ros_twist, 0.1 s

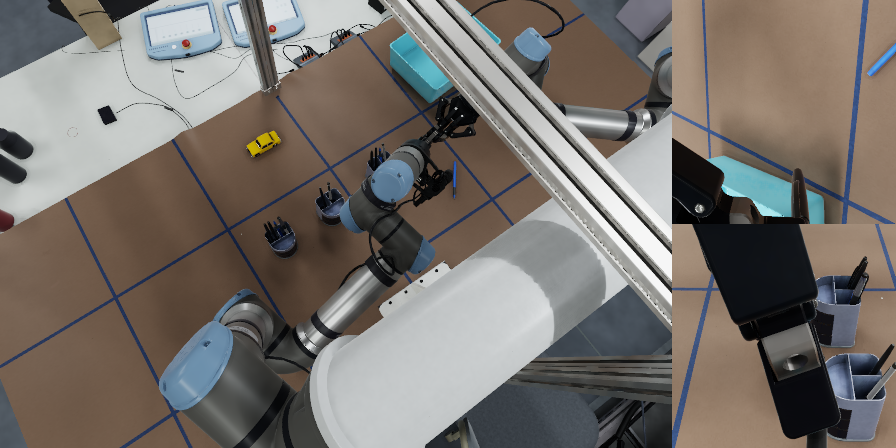R 380 -206 342, 1 71 -71, 100 -2 -1, 9. L 376 -157 376, 33 -67 -66, 1 70 -71, 27. Camera 61 329 1361, 25 -17 -95, -56 -83 0

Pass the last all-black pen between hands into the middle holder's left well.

right_twist: {linear: {x: 0.000, y: 0.000, z: 0.000}, angular: {x: 0.00, y: 0.00, z: 0.00}}
right_gripper: {position: 0.000}
left_twist: {linear: {x: 0.000, y: 0.000, z: 0.000}, angular: {x: 0.01, y: -0.04, z: -0.01}}
left_gripper: {position: 0.000}
